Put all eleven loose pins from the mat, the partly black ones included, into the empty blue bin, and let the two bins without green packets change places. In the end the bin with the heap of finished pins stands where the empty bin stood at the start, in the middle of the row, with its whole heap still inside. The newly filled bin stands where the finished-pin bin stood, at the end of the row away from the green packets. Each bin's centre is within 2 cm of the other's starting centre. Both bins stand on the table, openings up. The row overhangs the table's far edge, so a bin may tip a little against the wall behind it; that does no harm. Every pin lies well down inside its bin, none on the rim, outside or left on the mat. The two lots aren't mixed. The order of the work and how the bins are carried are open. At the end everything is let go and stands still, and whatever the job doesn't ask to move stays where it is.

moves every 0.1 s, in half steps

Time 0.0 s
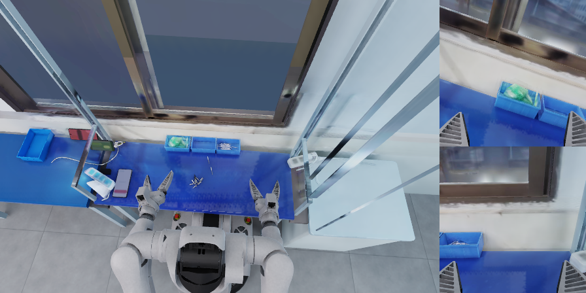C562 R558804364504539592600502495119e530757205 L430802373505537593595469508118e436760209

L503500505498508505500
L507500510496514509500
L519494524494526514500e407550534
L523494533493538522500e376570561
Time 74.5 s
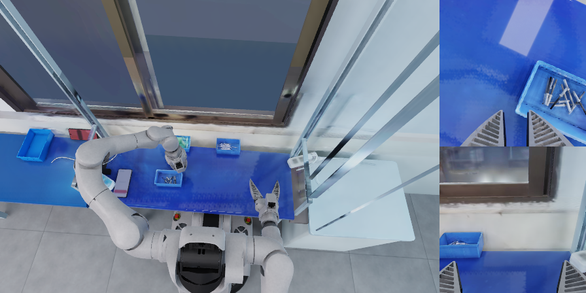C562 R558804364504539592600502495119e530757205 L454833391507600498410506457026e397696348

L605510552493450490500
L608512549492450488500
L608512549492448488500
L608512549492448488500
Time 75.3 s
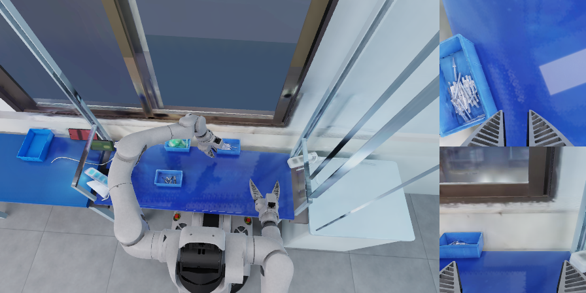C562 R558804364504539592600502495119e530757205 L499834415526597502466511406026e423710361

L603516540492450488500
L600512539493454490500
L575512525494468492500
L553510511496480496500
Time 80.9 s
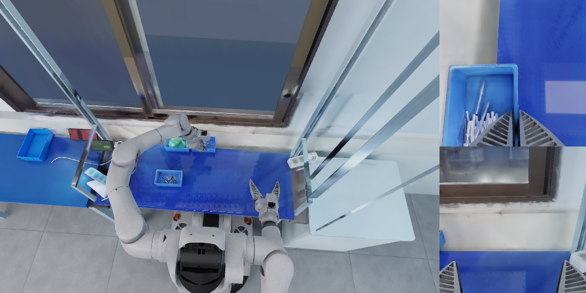C562 R558804364504539592600502495119e530757205 L482844425532594506497507400005e413721359

L495508498500502500516
L495508498501500502513
L494508496
L496506497
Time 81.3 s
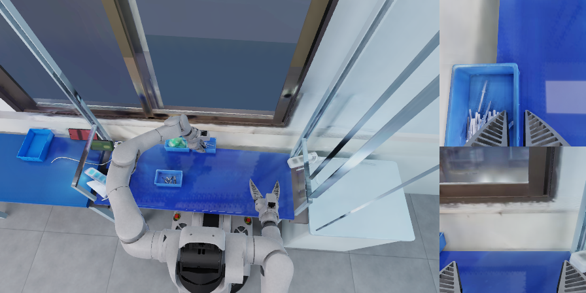C562 R558804364504539592600502495119e530757205 L482845425532595506497507400018e413721359

L497504499
hold
L499474498
L499446498
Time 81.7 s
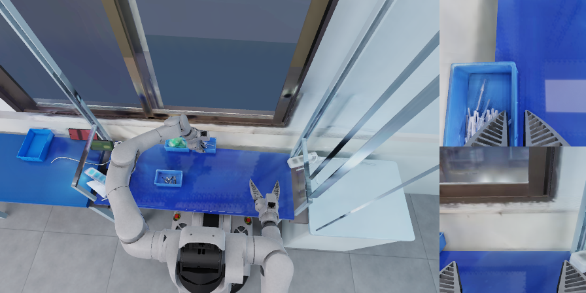C562 R558804364504539592600502495119e530757205 L481843425531595506497507400018e411720359

L478432480500500500510
L461436455499500498510
L437464433499498498506
L424488422
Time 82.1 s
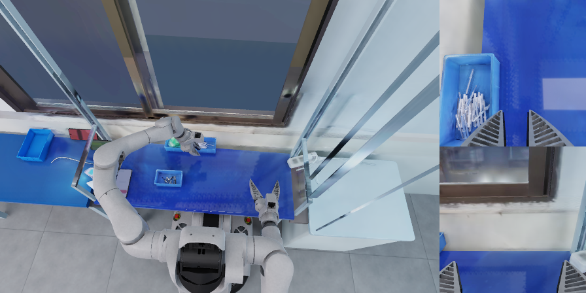C562 R558804364504539592600502495119e530757205 L473834414531595505496507400026e397714352

L420498413e395504430
L420498413e399508421
L415506408
L415506408
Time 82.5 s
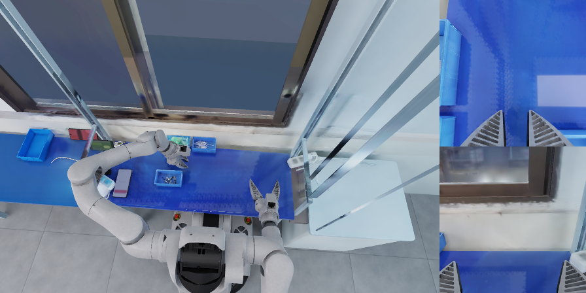C562 R558804364504539592600502495119e530757205 L456835396531595505497506400027e379714337

L419500415
L422498416502496499500
L427498418
L441498436
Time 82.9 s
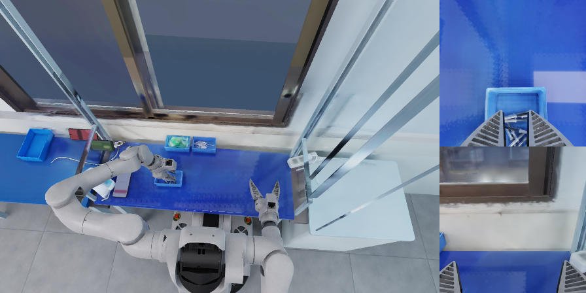C562 R558804364504539592600502495119e530757205 L441836379531595506498507400027e367714318

L460496455
L471494470e494456467
L475470504510500497500e496448466
L480464526513500498500e498458470
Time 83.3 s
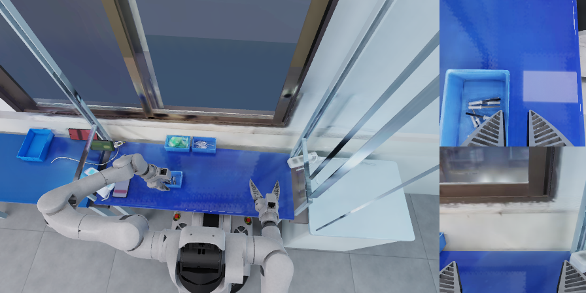C562 R558804364504539592600502495119e530757205 L436840367531595501498501400027e365711312

L488464533513500498500e497472477
L496462545513498500500
L502478530509498500500
L504492512
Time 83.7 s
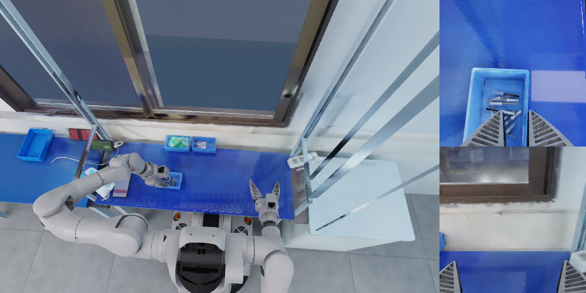C562 R558804364504539592600502495119e530757205 L434836371531595506499507400027e365708310

L502496504
L501496502
L502496504
hold
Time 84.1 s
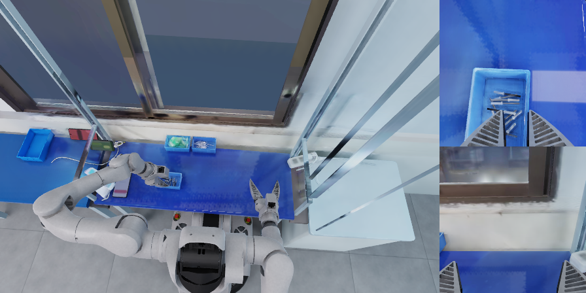C562 R558804364504539592600502495119e530757205 L434836372531595507499507400027e365708310

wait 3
L495520489500510500500
L488542477500518500500
L488552481498512501500
L495550489
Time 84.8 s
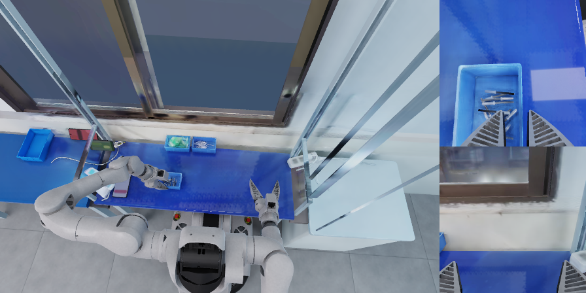C562 R558804364504539592600502495119e530757205 L433843370532595505492508401027e366708312

L496532493498502501489
L497516490498502501489
L499504498500500500478
L500502500500500500485
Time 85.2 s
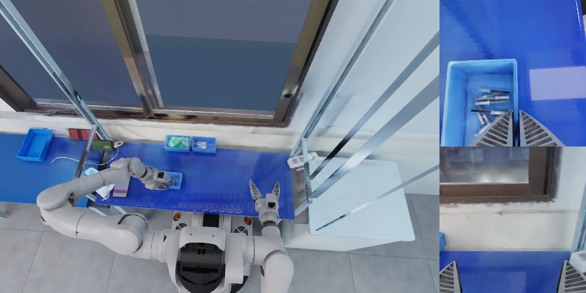C562 R558804364504539592600502495119e530757205 L433846369532595504491507401004e366708314

hold
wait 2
L499496498
L498490496
L498480492
